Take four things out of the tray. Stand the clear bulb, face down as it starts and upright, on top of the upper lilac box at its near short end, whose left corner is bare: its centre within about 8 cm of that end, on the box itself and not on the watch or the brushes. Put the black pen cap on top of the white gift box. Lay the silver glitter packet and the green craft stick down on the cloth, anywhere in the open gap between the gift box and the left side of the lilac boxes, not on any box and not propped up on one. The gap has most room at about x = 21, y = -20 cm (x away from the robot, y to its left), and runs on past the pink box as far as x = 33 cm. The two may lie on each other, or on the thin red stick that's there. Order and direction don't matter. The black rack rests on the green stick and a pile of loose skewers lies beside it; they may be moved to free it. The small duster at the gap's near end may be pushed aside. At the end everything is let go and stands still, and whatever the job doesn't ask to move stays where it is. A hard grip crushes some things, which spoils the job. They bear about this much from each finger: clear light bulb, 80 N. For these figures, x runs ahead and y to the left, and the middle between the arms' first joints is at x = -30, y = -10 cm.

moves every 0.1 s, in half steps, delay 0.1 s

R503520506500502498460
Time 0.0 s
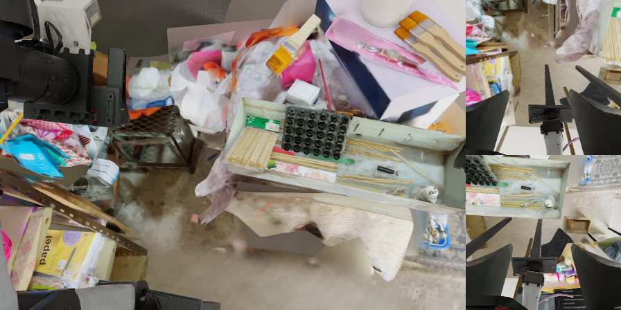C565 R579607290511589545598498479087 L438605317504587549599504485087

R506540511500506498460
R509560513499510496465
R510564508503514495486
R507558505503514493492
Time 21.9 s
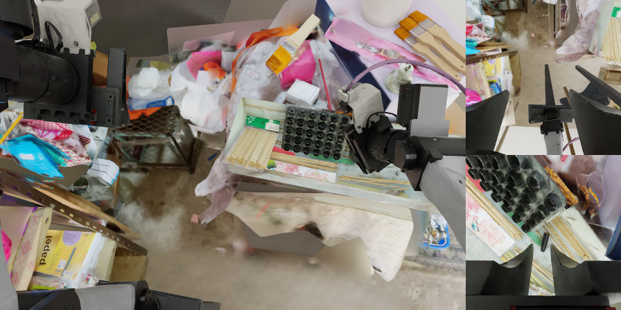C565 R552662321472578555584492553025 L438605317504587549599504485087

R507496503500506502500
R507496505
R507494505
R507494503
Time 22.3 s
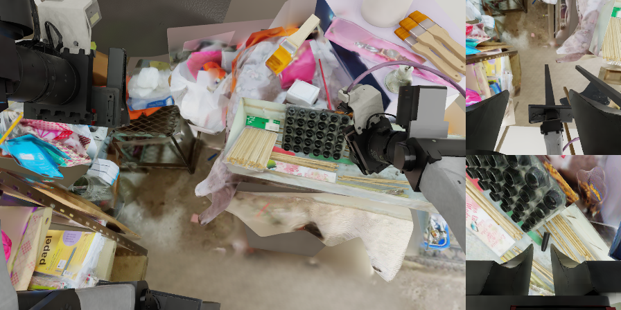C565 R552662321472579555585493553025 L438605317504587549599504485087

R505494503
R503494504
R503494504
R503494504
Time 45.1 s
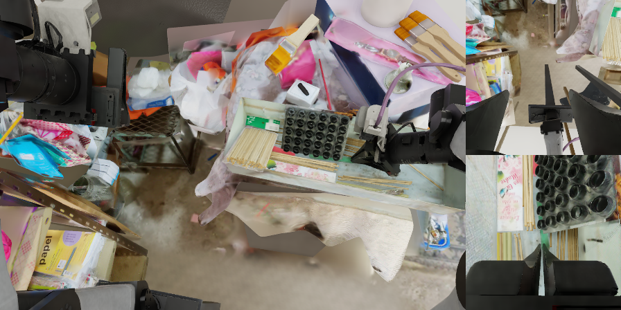C565 R549666318425559528531495595002 L438605317504587549599504485087

R493514505
R495516507500500502505
R496518509502498502505
R496516509500498502505
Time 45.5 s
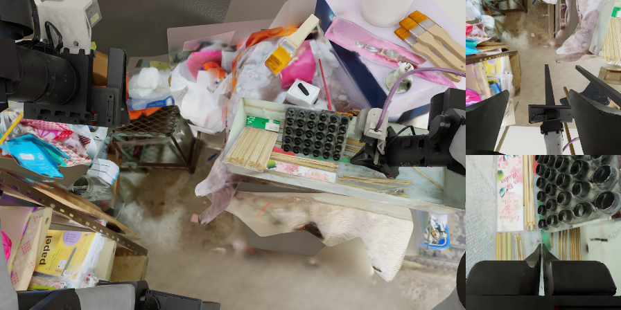C565 R549667319424558529531493595001 L438605317504587549599504485087

R496514509500498500505
R498510509502500500505
R498510509
R497512505500500500520
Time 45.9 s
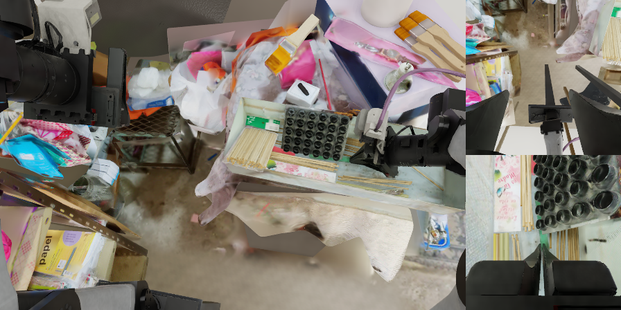C565 R549667320424558530531492595001 L438605317504587549599504485087

R496512503498500500520
R498512500498500498511
R498512500
R498508500
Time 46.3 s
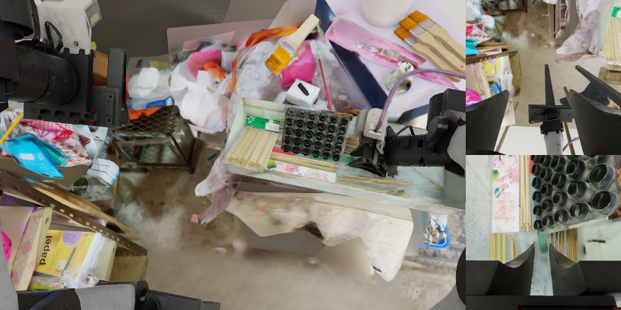C565 R549668320424557531531491595021 L438605317504587549599504485087

R500508500
R502506500
R502506500
R502506500
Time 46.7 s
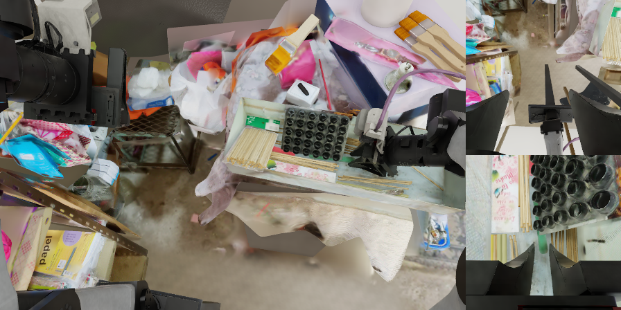C565 R549668320424557531532492594021 L438605317504587549599504485087

R502506500
R502506500
R502506500
R502506500
R502506500
R502506500
R502506500
R502506500
R502506500
R502506500
R504508499
R504510499496500499500
R504510499
R504510499
R506510499
R506510499
R506510499
R506510499497500496487
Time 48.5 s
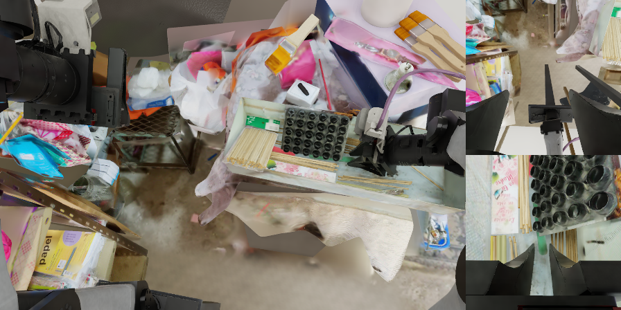C565 R549668321423556531532492594021 L438605317504587549599504485087

R506510499497500496487
R506510497495500497493
R505510495
R505510495
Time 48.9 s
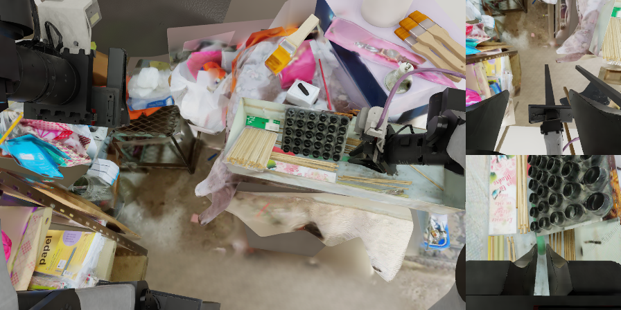C565 R549668321423556531532491594012 L438605317504587549599504485087

R505510495
R522508498499500494505
R539508501502502489500
R556508495503502485500
